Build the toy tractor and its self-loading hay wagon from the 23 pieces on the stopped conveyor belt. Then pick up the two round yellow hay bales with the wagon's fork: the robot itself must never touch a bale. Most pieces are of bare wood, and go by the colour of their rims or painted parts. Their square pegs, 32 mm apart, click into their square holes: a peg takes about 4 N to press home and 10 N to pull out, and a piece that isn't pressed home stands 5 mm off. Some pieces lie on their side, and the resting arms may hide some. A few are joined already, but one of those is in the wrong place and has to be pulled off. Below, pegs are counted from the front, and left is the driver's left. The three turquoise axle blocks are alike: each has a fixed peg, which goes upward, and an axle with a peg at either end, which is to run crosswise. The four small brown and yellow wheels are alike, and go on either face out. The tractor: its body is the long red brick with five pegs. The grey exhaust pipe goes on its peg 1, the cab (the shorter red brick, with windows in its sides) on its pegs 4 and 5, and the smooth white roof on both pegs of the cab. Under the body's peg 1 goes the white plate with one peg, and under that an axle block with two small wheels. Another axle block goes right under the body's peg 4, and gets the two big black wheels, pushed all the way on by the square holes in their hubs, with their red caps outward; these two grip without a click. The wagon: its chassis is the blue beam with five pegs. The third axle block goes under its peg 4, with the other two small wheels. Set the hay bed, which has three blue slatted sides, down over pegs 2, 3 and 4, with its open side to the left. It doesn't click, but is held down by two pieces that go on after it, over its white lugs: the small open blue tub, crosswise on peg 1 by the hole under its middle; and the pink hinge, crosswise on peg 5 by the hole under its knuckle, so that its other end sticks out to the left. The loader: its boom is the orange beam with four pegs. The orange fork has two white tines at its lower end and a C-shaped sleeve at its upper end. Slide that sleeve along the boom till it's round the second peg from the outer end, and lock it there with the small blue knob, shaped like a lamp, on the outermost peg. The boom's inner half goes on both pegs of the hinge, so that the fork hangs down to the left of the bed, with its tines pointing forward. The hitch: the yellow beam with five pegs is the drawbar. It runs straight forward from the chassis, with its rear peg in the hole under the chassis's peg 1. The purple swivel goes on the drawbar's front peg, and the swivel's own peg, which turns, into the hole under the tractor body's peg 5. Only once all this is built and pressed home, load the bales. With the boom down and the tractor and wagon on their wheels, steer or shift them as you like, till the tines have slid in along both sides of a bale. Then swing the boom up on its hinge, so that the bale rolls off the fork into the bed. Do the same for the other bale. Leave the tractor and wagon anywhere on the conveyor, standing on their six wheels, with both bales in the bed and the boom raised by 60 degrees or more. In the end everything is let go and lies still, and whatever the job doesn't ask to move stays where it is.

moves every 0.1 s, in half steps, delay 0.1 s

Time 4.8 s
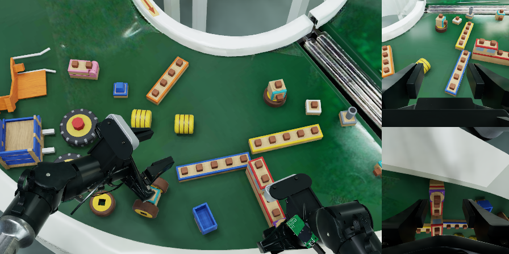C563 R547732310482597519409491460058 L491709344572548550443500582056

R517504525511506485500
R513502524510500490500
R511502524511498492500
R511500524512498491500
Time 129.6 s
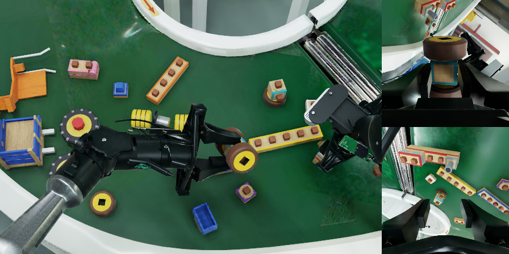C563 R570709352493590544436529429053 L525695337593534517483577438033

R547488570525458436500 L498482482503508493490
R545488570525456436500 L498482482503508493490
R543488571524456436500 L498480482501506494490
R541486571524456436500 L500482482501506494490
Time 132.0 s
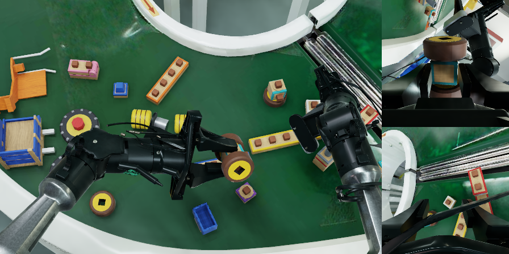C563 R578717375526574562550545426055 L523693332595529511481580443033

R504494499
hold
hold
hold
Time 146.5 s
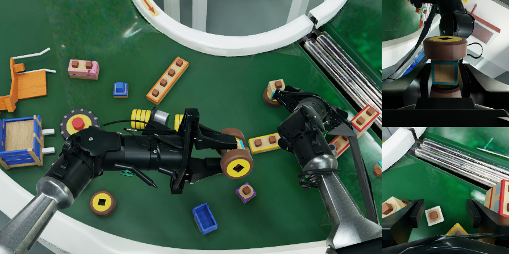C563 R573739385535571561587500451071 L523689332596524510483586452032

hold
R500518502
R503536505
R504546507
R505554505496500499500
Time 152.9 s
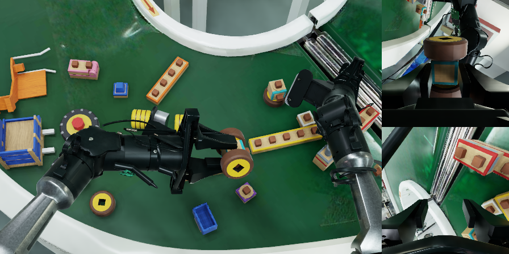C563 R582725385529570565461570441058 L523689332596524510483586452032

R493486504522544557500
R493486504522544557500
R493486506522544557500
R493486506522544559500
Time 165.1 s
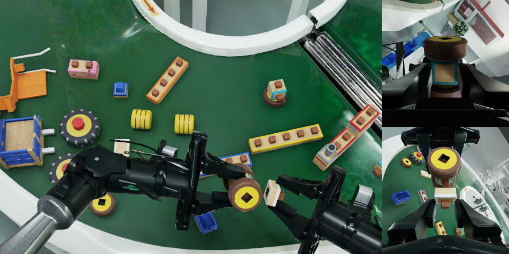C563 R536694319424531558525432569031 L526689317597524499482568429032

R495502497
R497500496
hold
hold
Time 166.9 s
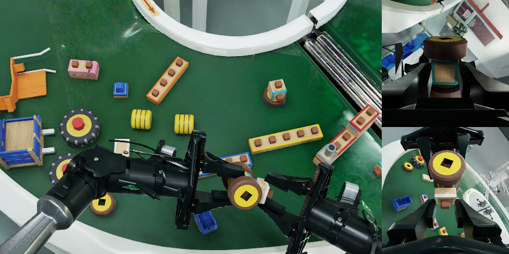C563 R532696321423530556526434571031 L526689318597524500483568429032

R499466506507502503490 L506512480499508504490
R495472505 L507508476500510502490
R493480504504498501490 L509504474500510500490
R485484499506488499490 L509500476500510500490
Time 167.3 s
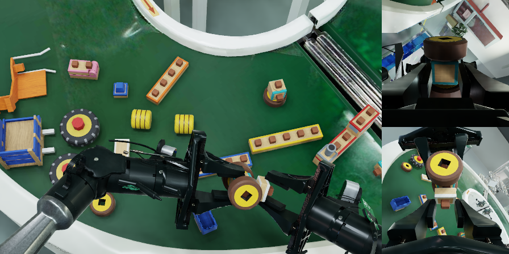C563 R532695321423530556526434570031 L526689318597524500483568429032

R479488496508480498490 L510498478498510500490
R463482481506470501490 L511500475498510500490
R450476467505466503490 L515502472498510500490
R447474462503466504490 L518502468498512500490
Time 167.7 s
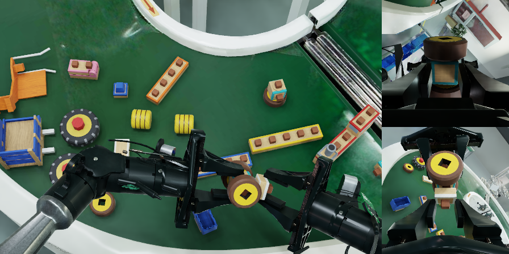C563 R532695322420529552522433571031 L525689319597524501484568429032

R442472459501466506490 L519504463498514500490
R446472458509472506490 L521504461498514500490
R448472458518480507490 L522502457498516500490
R448472456513482505490 L522502459498516500490
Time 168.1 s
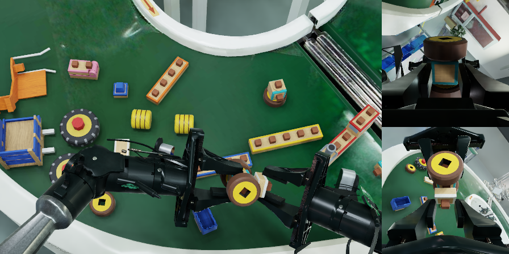C563 R531695323418529549519433572031 L525689320597524502484569429032

R448474454507482505490 L523504461498516500490
R457476462503482504490 L517502466498512500490
R464478466503482504490 L514500470498512500490
R470480472500484502490 L513498475498510498490
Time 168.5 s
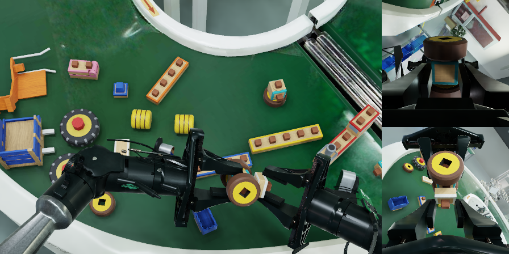C563 R531695323419528551520431570031 L525689320597525502484569429032

R472482475500484502490 L511498475498510498490
R477482476502486502490 L510498478498510500490
R481484479502488502490 L508498480498508500490
R487486484502490502490 L507498484498506498490
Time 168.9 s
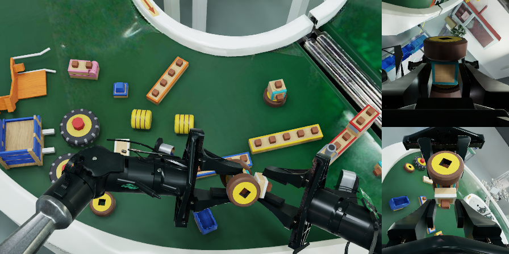C563 R531695323419529551520432571031 L525689320597525502484569429032

R491486488502492502490 L505498487
R494488489502494500490 L504498489
R492488489502494500490 L504498489
R489488488502494500490 L504498489
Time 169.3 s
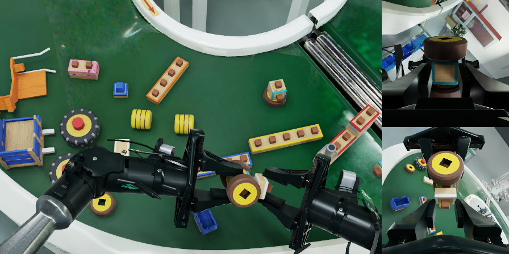C563 R531695322418529550519432571031 L525689319597524502484568429032

R490488490502494502490 L504498489
R490488490502494502490 L504498489
R490488490504494499490 L504498491
R490488492504494499490 L504498491
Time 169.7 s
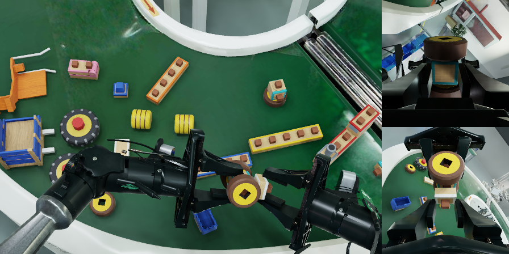C563 R531695322418529549519432571031 L525689319597524501484568429032

R493490493 L505498493
R493490495 L505498493
R493490495 L505498493
R495492495 L505500493
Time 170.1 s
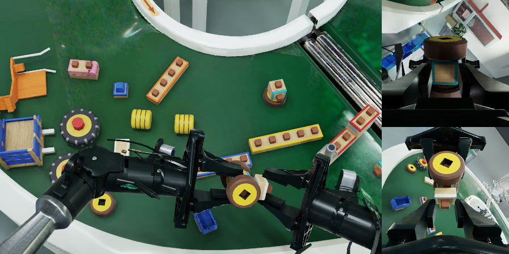C563 R531695322418529549517431571031 L525689319597524501484568429032

R495494495 L505500493
R495492495 L505500493
R503496495 L503500495
R511498496 L503500495
R518500496 L503502495
R520502500 L502504500
R516502501 L500504502
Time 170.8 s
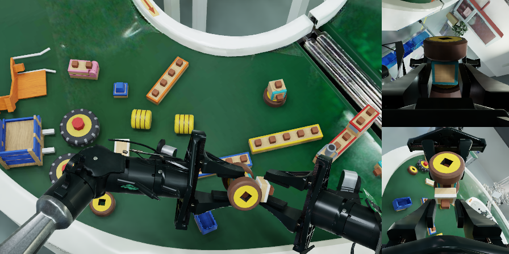C563 R532694321416529547516432571031 L526688317597524499483568429032

R513508503502504508490 L499504506
R511514506502504518490 L498502509
R509520506501504524490 L496502509
R510520508498504521490 L496502509
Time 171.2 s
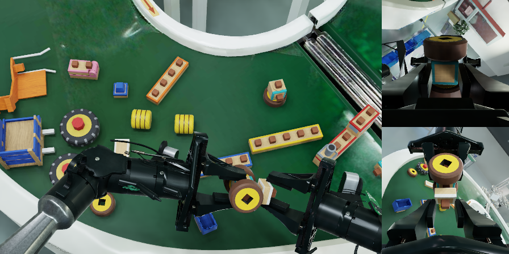C563 R532694320414523546519431570031 L526689317597524498482568429032

R510516508499504513490 L495500507
R512512508497506507490 L497500507
R512510510497508505490 L499500504
R513510512497508505490 L499500504
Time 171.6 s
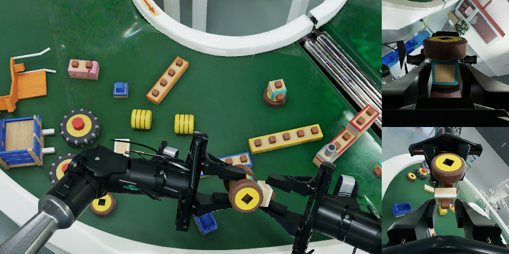C563 R532695319413518545522432570031 L526689317597524498482568429032

R513508512497508505490
R513504512497508505490
R509498512497506505490
R506496511499506504490
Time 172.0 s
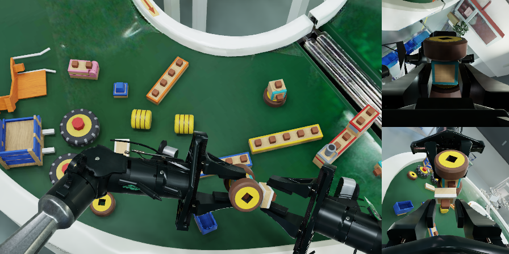C563 R533697319413519546522432570031 L526689317597524498482568429032

R504494509499504504490
R504492507499504506490
R504492507499504504490
R502490508501504506490
R501490506501504506490
R501490506501504506490
R502490508501504506490
R502488508501504506490
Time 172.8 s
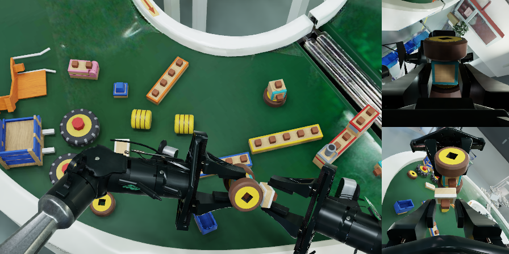C563 R533698320414520546523433571031 L526689318597524499482568429032

R502486508501504506490
R502488508501504506490
R502486508501504506490
R502486508501504506490
R501486506501504506490
R501486506501504506490
R501486506499504506490
R501486506499502506490
R501486506501502506490
R499486504501502506490
R495486505501502506490
R497486505501502506490
R497486505501504506490
R499486506501504506490
R502486508502504508490
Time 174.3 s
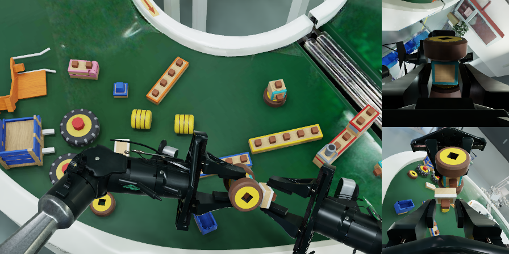C563 R533698320413520546522433571031 L526689318597524499482568429032

R502486508502504508490
R502486508502504508490
R502486508502504508490
R502486508502504508490
R502486508502504508490
R502486508500504508490
R502486508500504508490
R502486508500504508490
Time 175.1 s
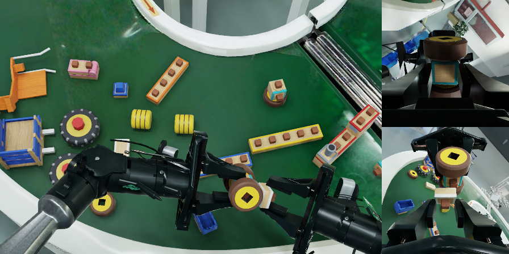C563 R533698320413520546522433571031 L526689318597524499482568429032

R502486508500504508490
R502484508500504508490
R502484508500504508490
R502486508500504508490
R502486508500504508490
R502484508500504508490
R502486508500506508490
R502486510499506506490
R504486509501506506490
R504486509501506506490
R502486510501504506490
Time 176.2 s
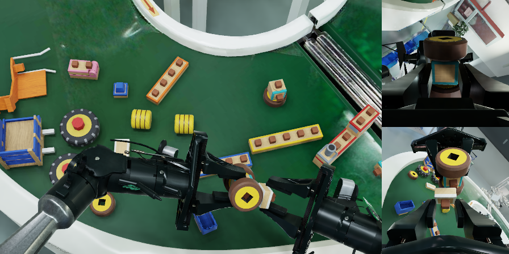C563 R533698319413520546522433571031 L526689318597524499482568429032

R502486510501504506490
R504486509501504506490
R504484511502506508490
R505482513502506508490
R501482514502506508490
R497480513502506508490
R493480514502506508490
R491478514502506508490
R495472515502506510490 L500502500
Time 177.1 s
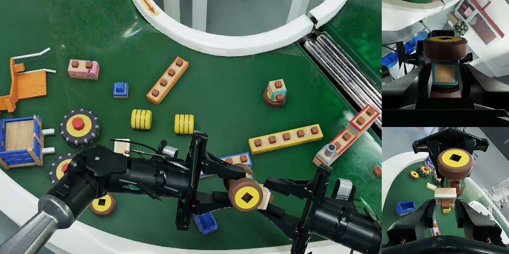C563 R531698319413521545521433571031 L526689318597524499482568429032

R497466515502506510490
R499468515502506512490
R500470512502506510490
R500464512504506511490 L502506498500500502490
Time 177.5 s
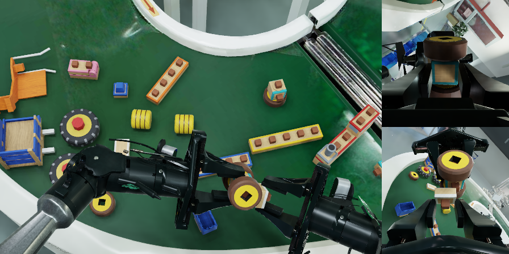C563 R531698320413521545522434572031 L526689318597524499483568429032

R502454512504506511490 L502508498
R502456510504506511490 L502508498
R500460510504504511490 L502508498
R503462514506506509490 L503510487498504502490
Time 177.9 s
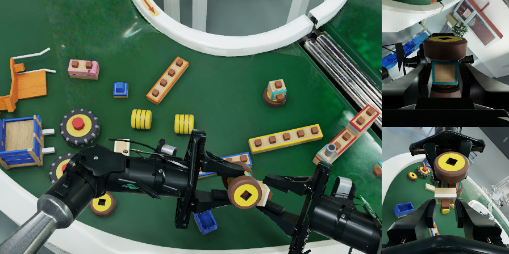C563 R531696320414520546523434572031 L526689318597524500483568429032

R506460521506506509490 L506510480498508502490
R506462519506506509490 L506510480498508502490
R503466516504506509490 L505510483498508502490
R500470508504504509490 L503512487499504504490
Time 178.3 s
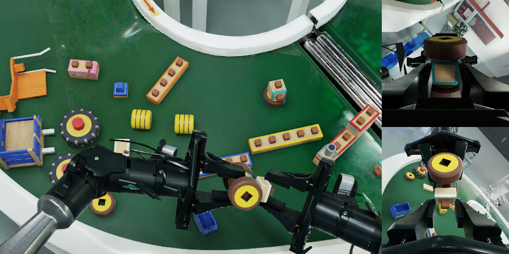C563 R532695321414520547524434571031 L526689318597524499483568429032

R496468503504502509490 L502514491
R496468503504502509490 L503512493
R497468505504502509490 L501510496
R491472494504498509490 L498508509498498502490
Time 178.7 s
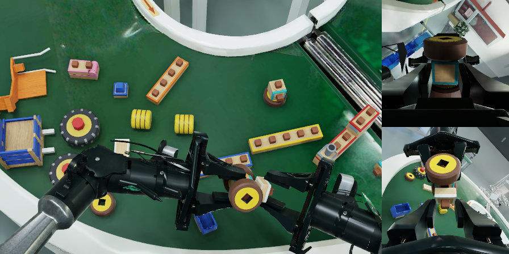C563 R531695321414520547524434571031 L526689317597525499482569430031

R484476483506494509490 L494506520498492500490
R486474482506496509490 L495508517498494500490
R489474486506496509490 L497508515
R490472492506498507490 L498508511
R491470496506498507490 L500510508498498502490
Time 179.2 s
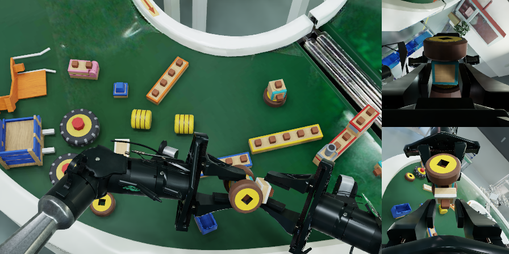C563 R531695321414519547524434571031 L526689317597525498481568430031

R491472496506498507490 L500512508
R491472496504498507490 L500510508
R489474498504498499490 L502508502
R488474502502498491490 L505506495498502500490
R488476500504498491490 L504508497
R489484494504496491490 L503510495
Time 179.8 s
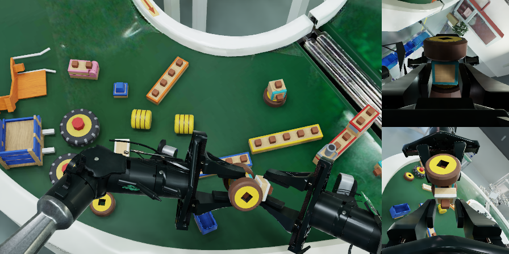C563 R531693322415521548525434571031 L526688318597524500483569429031

R476490481502488489490 L509512484498506502490
R459492472499482484490 L514512477496508503490
R456492464498480482490 L517512472496510503490
R452496457498476480490 L519516465496514503490
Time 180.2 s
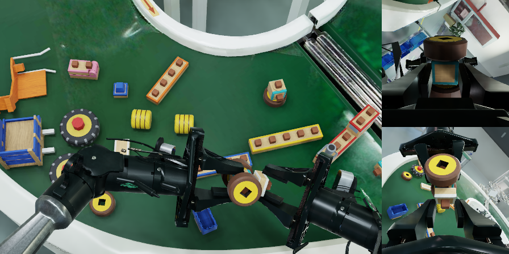C563 R530692323416522550525435571031 L525687319597523502486568428031

R455498452507476484490 L521520461499516504490
R457498452518478488490 L522522459499516504490
R457498452516476490490 L524522458499516504490
R457496452511474494490 L522520459499516504490
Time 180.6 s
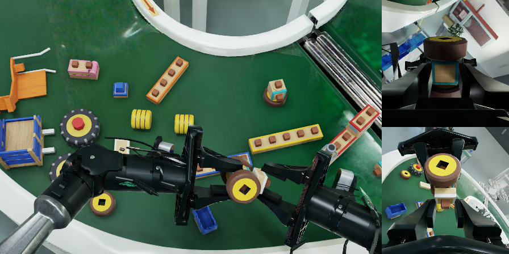C563 R530692324418523552526434571031 L525687320597523503486569429031

R466500462506478491490 L517518466496514503490
R473502467504480489490 L515516472496512503490
R480504471501482487490 L513516475496510503490
R482506473501484487490 L512516477496510503490
R487508476501484485490 L510516480496508503490
R492508479503486485490 L509514482496508503490
R496510480503488485490 L507514484496508503490
R501512484503488483490 L505514487496506503490
R501514484503488483490 L504514489496506503490
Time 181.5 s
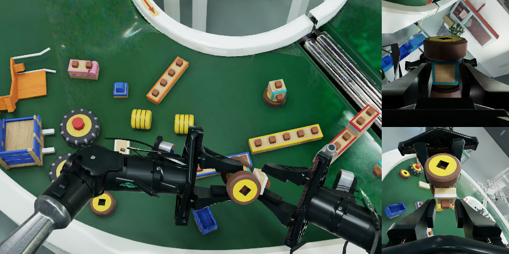C563 R530692324418523552526433570031 L525687320597523502486569429031

R499514484503490483490 L504514489496506503490
R499514484503490483490 L504516489496506503490
R499514484503490483490 L504516489496506503490
R499514486503490483490 L504516489496506503490
R499514484503490483490 L504514489496506503490
R499516486503490483490 L504514491498504502490
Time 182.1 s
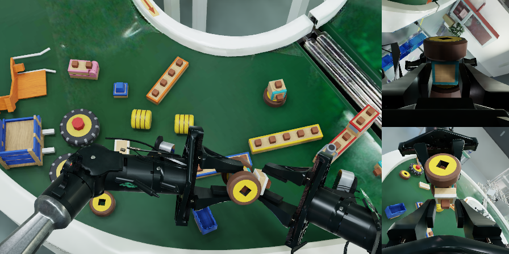C563 R531692323417523551526433570031 L525687320597522502486569429031

R497516486503490483490 L502514491
R498514488501492485490 L503512493
R498514490501494487490 L503510493
R498512492500496492490 L501508496
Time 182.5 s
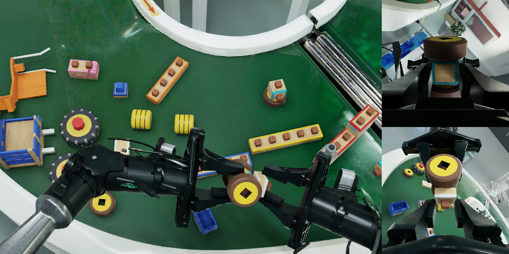C563 R531693322417526549521433571031 L526688319597523500484569429031

R499508494 L500504500
R498504498
hold
hold
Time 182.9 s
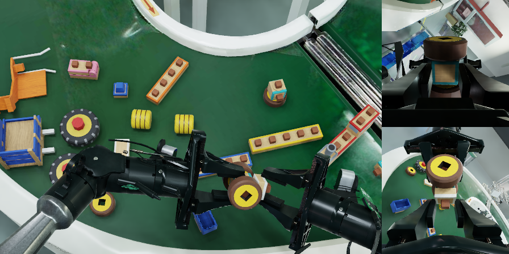C563 R531693322417528548518432571031 L526689318597523500483568429031

R495500497502498500490 L502500498500500500490
R491498494502496502490 L503500495500502500490
R488498490 L505500493
R483496487500494502490 L506500491498504500490
R478494484501492504490 L508502490
R481494486501492504490 L508502490
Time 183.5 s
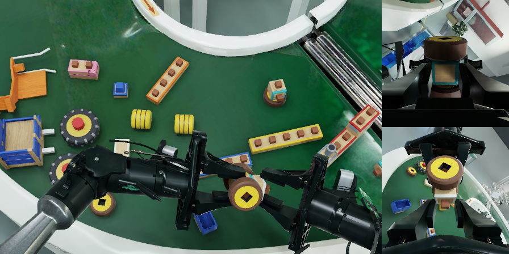C563 R530693321417528547517432571031 L526689318597523499483568429031

R481494486501492504490 L506500491
R481494486501494504490 L506500491
R483494485501494504490 L506502491
R483494485501492504490 L506500491
R483494485501492504490 L506500491
R483494485501494504490 L506500491
R483494485501494504490 L506500491
R481494486501492504490 L506500491
R478494484497494505490 L508502490
R478494482495494505490 L508502488498504500490
R478494482501494504490 L508502488
R478492484509492504490 L508502488
R485494489505494503490 L507500493
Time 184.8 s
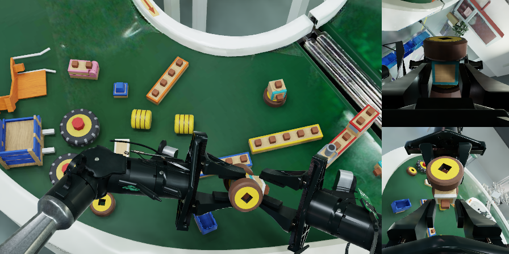C563 R530694321417528548517431570031 L526689317597524499482569429031

R491494494501496504490 L504496497498500498490
R493494497497498505490 L502496502
R498496500 L501496504
R498496500 L501494504
R502496502496500503490 L499494506498498498490
R505498505496502503490 L496494509
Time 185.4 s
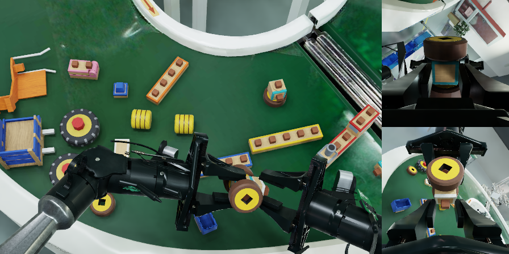C563 R530694321417528548516430570031 L526689317597524498481569430031

R505498505 L496492509
R505498505 L496492509
R503498505 L496492509
R503498505 L496494509
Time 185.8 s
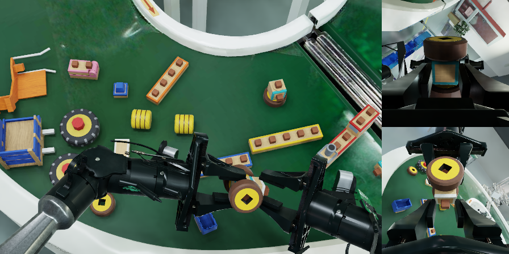C563 R530694321417529547516431570031 L526689317597524498481569430031

R503498505 L496494509
R503498505 L498494509
R503500505 L498496509
R505500505 L497496507
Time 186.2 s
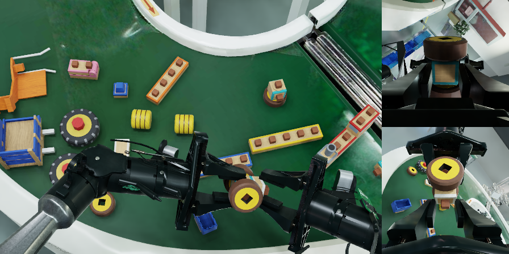C563 R530694321417528547516431570031 L526689317597524498481569430031

R503500504 L499496504
R503500504 L498496502
R503500504 L498498502
R503500504 L498498502
